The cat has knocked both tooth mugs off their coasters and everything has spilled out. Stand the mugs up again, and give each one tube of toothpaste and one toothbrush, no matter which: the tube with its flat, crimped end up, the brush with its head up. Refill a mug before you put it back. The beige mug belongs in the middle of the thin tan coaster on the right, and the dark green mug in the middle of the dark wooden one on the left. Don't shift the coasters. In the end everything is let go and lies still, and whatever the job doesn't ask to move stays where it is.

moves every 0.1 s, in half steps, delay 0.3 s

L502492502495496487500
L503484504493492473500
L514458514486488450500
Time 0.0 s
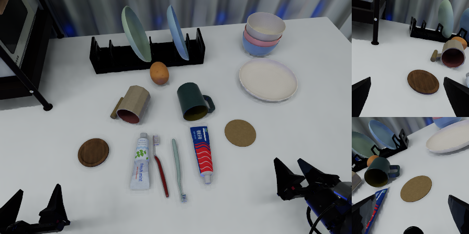C557 R567623299471524593588544516088 L426620281495521598598481509088

L524440521478486433500
L532426532472480418500
L538428537467474409500
L541440543463466407500
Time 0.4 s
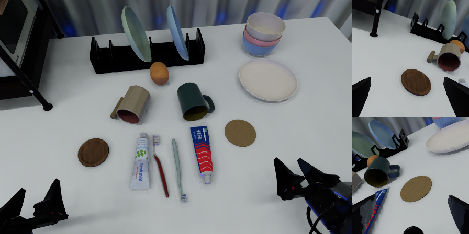C557 R567623299471524593588544516088 L429613283497532595589458517088

L541450547461460409500
L540466553458454412500
L542474555456450416500
L543490562453446420500
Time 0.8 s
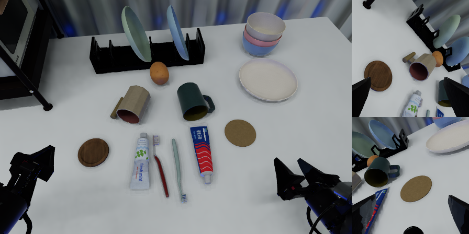C557 R567623299471524593588544516088 L436601291503549587555427540088

L544500566453442424500
L548518572452436430500
L551530577450432433500
L550548583449428439500
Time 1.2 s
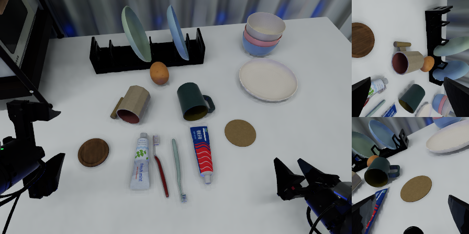C557 R567623299471524593588544516088 L445595306510570571491430571088

L550560585446424445500
L550574589447424453500
L550584589449426459500
L545582578457436471500
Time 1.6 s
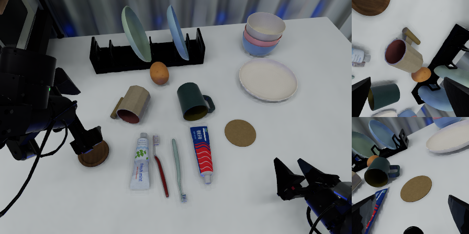C557 R567623299471524593588544516088 L453600321512583555444460573088

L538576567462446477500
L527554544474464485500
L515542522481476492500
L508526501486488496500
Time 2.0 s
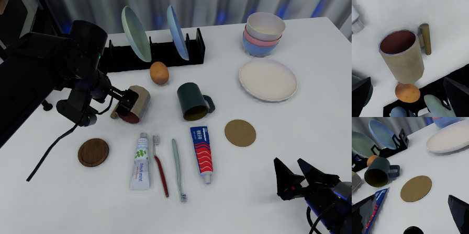C557 R567623299471524593588544516088 L462613341512592538412492548088

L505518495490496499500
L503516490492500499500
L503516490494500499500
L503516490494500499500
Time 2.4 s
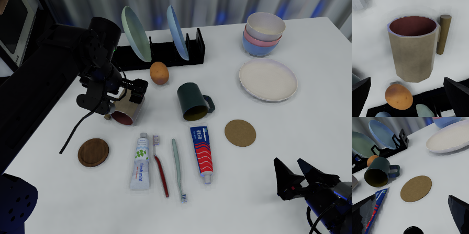C557 R567623299471524593588544516088 L464617347512594533406500535088

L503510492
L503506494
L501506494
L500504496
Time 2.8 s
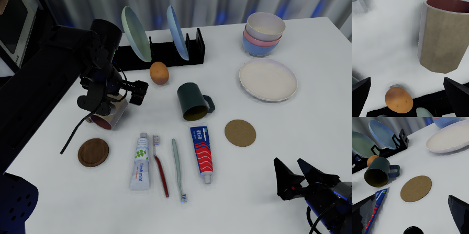C557 R567623299471524593588544516088 L464619346512594531406501535088

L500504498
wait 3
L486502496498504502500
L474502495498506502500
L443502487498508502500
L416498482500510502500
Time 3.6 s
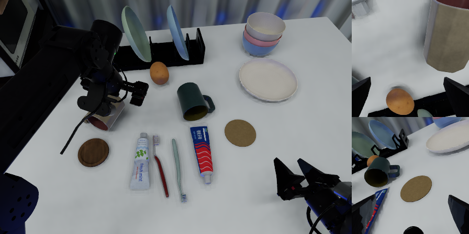C557 R567623299471524593588544516088 L465619345513594530406501535088

L409496489504508502500
L418502496504508502500
L453528506504506502500
L480548514504506500500
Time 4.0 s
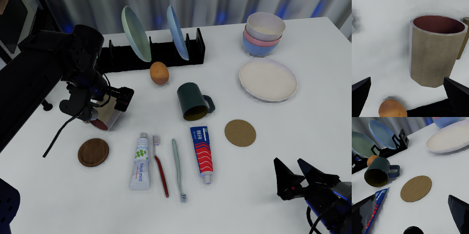C557 R567623299471524593588544516088 L453621342513596526407502538088

L502558520
L505562525
L505556523502502502500
L506548519
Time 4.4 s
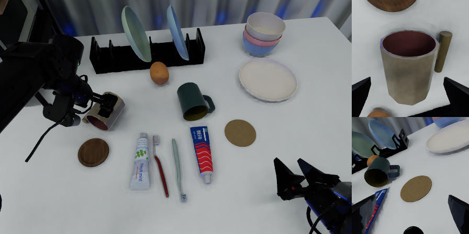C557 R567623299471524593588544516088 L445629342513596526409502540088

L505530513
L499518510
L497506508
L497504506
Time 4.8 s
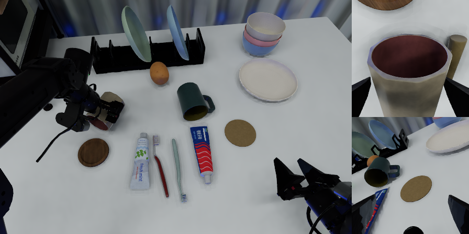C557 R567623299471524593588544516088 L446638344513596525409502541088

L498502504
L496502503
L496502503
L496502503
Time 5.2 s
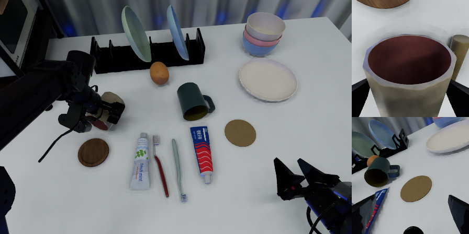C557 R567623299471524593588544516088 L446640345514596526409502541088

L496500502
L498500502
hold
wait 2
L500500500498500500460
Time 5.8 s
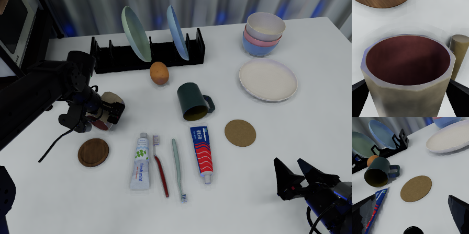C557 R567623299471524593588544516088 L446640345513596526409501541088

L500500500498500500460
L500498498498500500460
L500498498500500500460
L500500500500500500460
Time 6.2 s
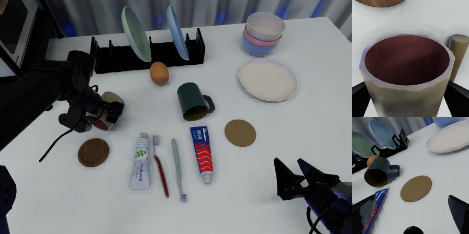C557 R567623299471524593588544516088 L446640346513596526409501541080

R498492502500496486500 L500492500
R496484503501494472500 L500484500500504500490
R487460508503484446500 L502470504509516505490
R480444512503476430500 L505458509517526508490
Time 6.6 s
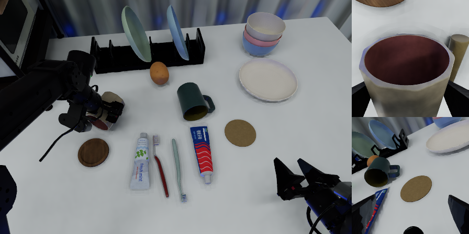C557 R567623299470525592589543517088 L446640346513596526409501541080

R472432517504466414500 L507454509526544515490
R467434520503462408500 L511456507534558520490
R465442524504456404500 L513468506539568527490
R467450526505452406500 L513472506543572531490
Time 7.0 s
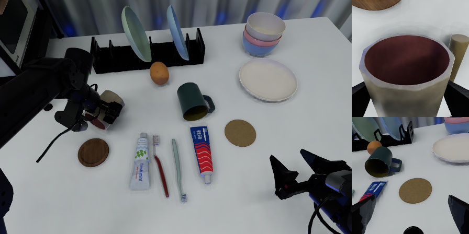C557 R563615301468534588595513529088 L446636345513595528414496551080

R464462530505446408500 L513472508546574536490
R462468532505444410500 L513470510548574538490
R457478535505440412500 L513470512547572542490
R457484537504438414500 L513468512549568544490
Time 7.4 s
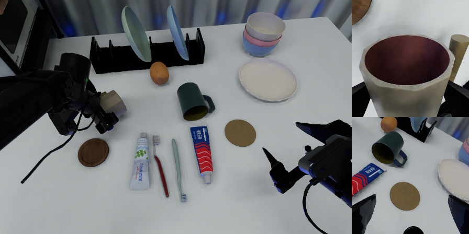C557 R555603305468550580575462554088 L449633343513590541444473578080

R457494539504434416500 L515468512551566546490
R457500541504430420500 L515466512550564548490
R452512545502426422500 L512466514552562553490
R450518546501424426500 L513464512554560555490
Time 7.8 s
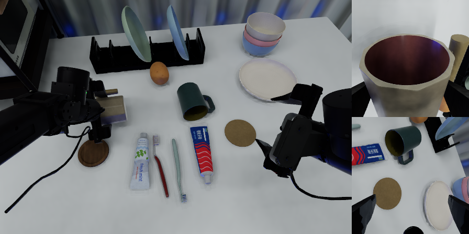C557 R546597313470565570521433571088 L451632341514582555491446584080

R450528548501422428500 L513464512554558557490
R450534550499420429500 L515462512555556557490
R449544554496416433500 L515462512557552559490
R449552554496416435500 L515462510557550561490
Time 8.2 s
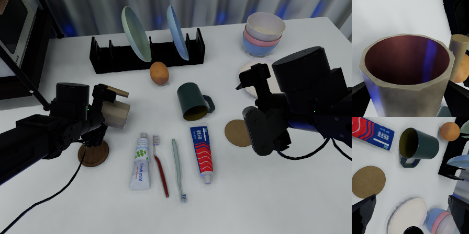C557 R537599322475577558456437565088 L453632339515572568540433562080

R447562554493414439500 L515460510559546564490
R445568556491414440500 L515458510561542564490
R449570554490420446500 L515462508559538564490
R454570551490428452500 L517464506558536566490
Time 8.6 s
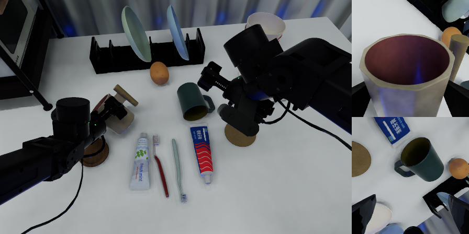C557 R526607333482587547411465530088 L455632338518558579579443524080

R469554537492450467500 L514474502551530559490
R483542522493466477500 L512476501544524550490
R495524507496482485500 L509474505534516532490
R502516500497492492500 L509474505526510519490
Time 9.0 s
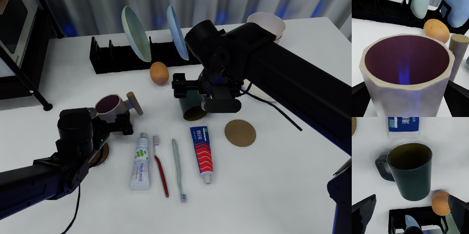C557 R515617345488592537401493485088 L458632337520542589597477490080

R504514497495498493500 L505472507519506508490
R504514497495500495500 L505472507514502502490
R504516497495500495500 L503474506512500499490
R505516495495500495500 L503474506510500497490
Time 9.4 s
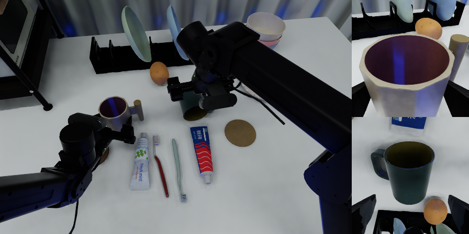C557 R513620347490593535403499475088 L458632336521534592597499478080

R504514497 L503474506510500497490
R502506498 L503480504508500497490
R502504500 L502486502506500499490
L502490500
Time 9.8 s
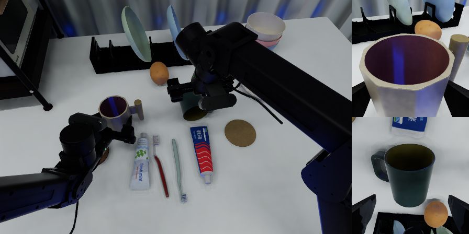C557 R514621346491594533403500475088 L459631337521532592597501477080

L500496500
hold
hold
hold
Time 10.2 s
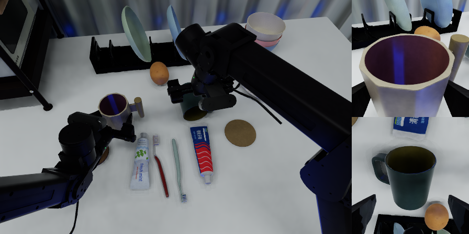C557 R514622346492594533403500475088 L459629337522529593597501477080

R497510510504500502500 L500504500
R494520517506500503500 L500506500502500500490
R493540527506500503500 L500520500
R494556534 L500536500
R494568532 L500536498
R492564529 L500528500
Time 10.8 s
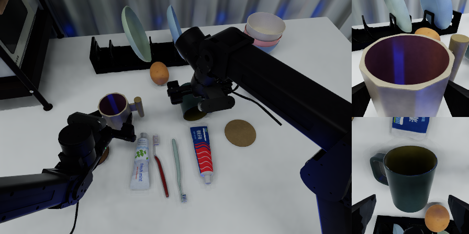C557 R513625348491593535403500474088 L459630337522527594597501477080

R491550523 L500516500500500500490
R494544517 L500512500
R497530512 L500508500
R497518508 L500508500
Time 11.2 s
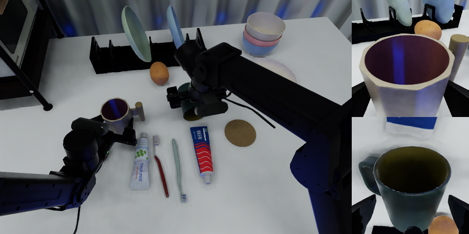C557 R513636353491593534403500475088 L459635337521528594597501477080

R496506503 L500506500
R496504502 L500504500
L500506500
L500504500
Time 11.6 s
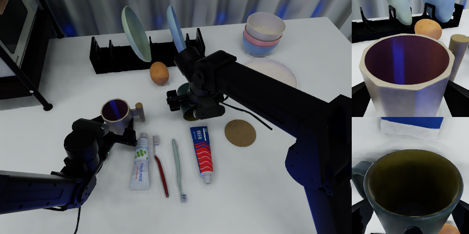C557 R513642355491593535403500475088 L459635337522528594597501477080

hold
hold
hold
hold
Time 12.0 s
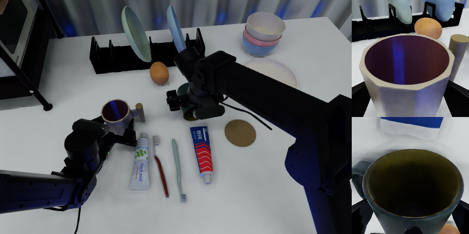C557 R512642355491593535403500475088 L459636337521528593597501477080

hold
hold
R500500500498500500460 L500500500498502500514
R500500500498500500460 L500500500498500500508
R500500500498500500460 L500500498498500500507
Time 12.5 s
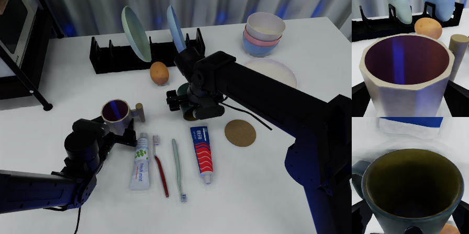C557 R512642355491593535403500475088 L459636337521528593597501477080

R500498500500500500460 L500506498
R500500500500500500460 L498508498
L498508498
R502490498500502500490 L496512485490500503500
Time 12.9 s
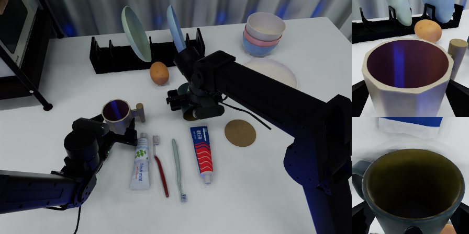C557 R512642355491593535403500475081 L459635337522528594597501477087

R502484498500504502490 L493516473481500506500
R502468502503518506490 L487504454471500509500
R499450510508532513490 L483490442465500508500
R496440514513552522490 L480476429463496508500
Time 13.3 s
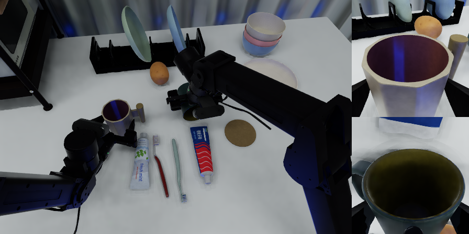C557 R512642355491594534403500475081 L459636336521532592597501477087

R496440516519566526490 L479474421461494509500
R496450516520576535490 L494484415461486507500
R494458513521580539490 L513492411461480505500
R494460515523582545490 L546506401466474502500
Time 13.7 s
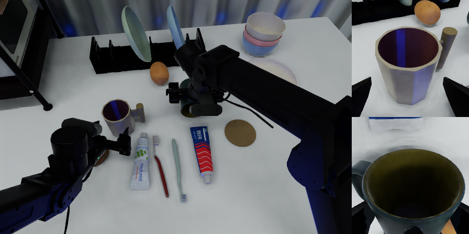C557 R513636356491592538400492496081 L456631325519549585597501478087

R496460518524582547490 L567514397469470502500
R496460518524580551490 L576518407474474501500
R494462517526578554490 L568512422480474500500
R494464517525576557490 L545508449488480501500
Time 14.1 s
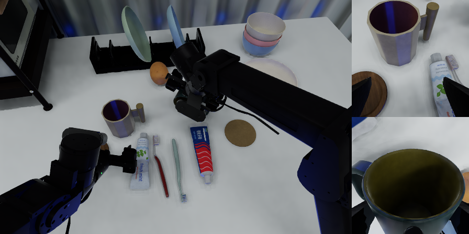C557 R512632356494586551413471540081 L462629308509567573599501487087

R494464517527574560490 L526506467492486501500
R492466517526572564490 L505500489498490502500
R494466519528572566490 L500498498500494502500
R492468519530570568490 L496496503
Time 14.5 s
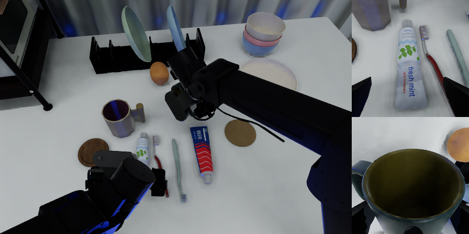C557 R512629358497578562452445568081 L475631294502576565600500497087

R494468517530568570490 L498496502
R494468517529566572490 L496496502
R492468517531564574490 L496496502
R494472517531562576490 L498498502
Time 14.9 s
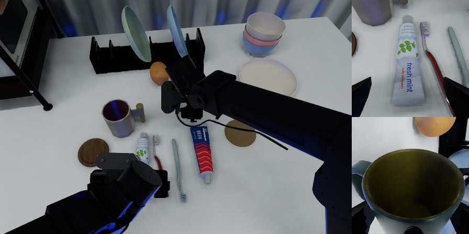C557 R511628359500568573512428568081 L476632293500577564600501500087

R494474517533560579490
R494474517532558581490
R496474518534556581490
R496482516532552581490
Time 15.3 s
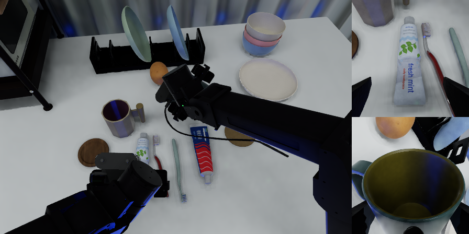C557 R511629361503559581562435545081 L476631293498576565600501501087

R496490514530550580490
R497490512527544572490
R499490510526538564490
R499486508522528547490
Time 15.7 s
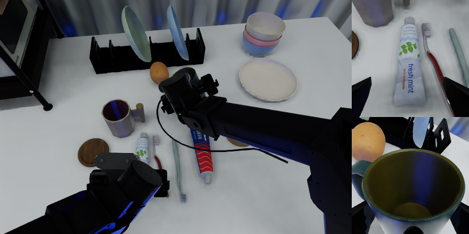C557 R510629362505550587591462517081 L476631293498576565600501501087

R499484508518520532490
R499478508514514518490
R501478506511510511490
R501478506509506507490
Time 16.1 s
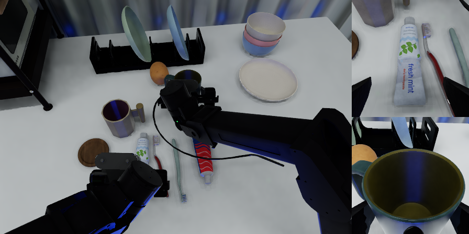C557 R510632363507543590600492496081 L476631293498576565600501501087

R501476506509506505490
R501476506507506505490
R501478506507506505490
R500482504508504503490
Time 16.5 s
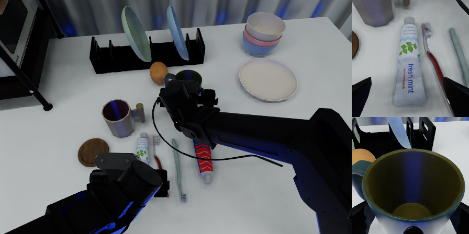C557 R510632363508542590600496493081 L476631293498576565600501501087

R500488502
R500492500
hold
hold
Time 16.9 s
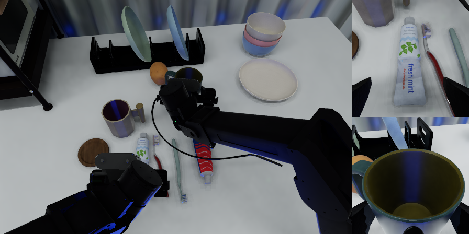C557 R510630364509540591600498491081 L476631293498576565600501501087

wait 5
R500506502 L505510509502500496481
R500510502500500502490 L508520515505500495481
R502524502 L508548521502500496489
R502538502 L505568523500498500500
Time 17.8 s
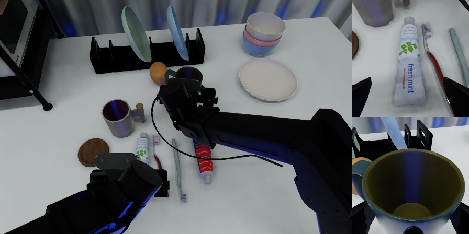C557 R510629363509539592600498491081 L476632293498576565600501501083

R502540502 L502568520
R502532502 L502556518498500500500
R502520502 L503534512
R502516502 L501522506
